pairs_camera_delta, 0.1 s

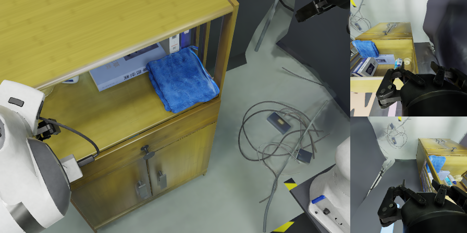R 326 -251 910, -23 8 97, -86 45 -24, 87. L -296 53 744, -22 9 97, -88 41 -24, 87. Camera 1197, 0 -50 -87

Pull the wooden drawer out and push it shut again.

R: position x=-21 y=+12 z=+0 rotation rx=+0.2 ry=-0.1 rz=+0.0
